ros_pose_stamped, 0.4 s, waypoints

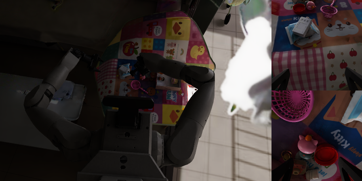R 599 -42 89, 1 3 -100, 75 66 2, 72. L 601 278 148, -10 -76 -65, -99 13 0, 89. Camera -18 -38 1322, 35 2 -94, 6 -100 0
right_pose: {position: {x: 0.5992, y: -0.0417, z: 0.0894}, orientation: {x: -0.414, y: -0.910, z: -0.014, w: 0.002}}
right_gripper: {position: 0.0718}
left_pose: {position: {x: 0.6009, y: 0.2777, z: 0.1485}, orientation: {x: 0.598, y: -0.682, z: 0.278, w: 0.316}}
left_gripper: {position: 0.0893}

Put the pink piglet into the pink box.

right_pose: {position: {x: 0.5914, y: -0.0559, z: 0.0844}, orientation: {x: -0.378, y: -0.926, z: -0.003, w: -0.002}}
right_gripper: {position: 0.0728}
left_pose: {position: {x: 0.6006, y: 0.2783, z: 0.1482}, orientation: {x: 0.598, y: -0.682, z: 0.279, w: 0.316}}
left_gripper: {position: 0.0900}
